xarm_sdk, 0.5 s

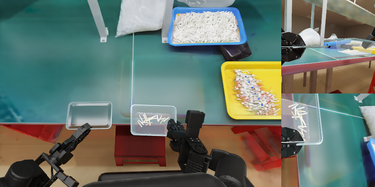R 314 -109 66, 62 14 -77, -3 -98 -20, 5. L 299 226 55, 76 -64 -8, -11 -2 -99, 5. Camera 148 2 847, 35 2 -94, 1 -100 -2
right.set_servo_cartesian([314.3, -109.4, 65.6, -165.2, -36.8, -11.0])
right.set_gripper_position(36)
left.set_servo_cartesian([298.7, 225.6, 55.3, -94.4, -4.9, -129.9])
left.set_gripper_position(38)

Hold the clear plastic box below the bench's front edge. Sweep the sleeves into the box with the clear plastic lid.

right.set_servo_cartesian([414.7, -111.3, 49.5, -164.7, -37.7, -11.9])
right.set_gripper_position(0)
left.set_servo_cartesian([299.8, 247.9, 5.8, -89.9, 0.4, -130.1])
left.set_gripper_position(0)
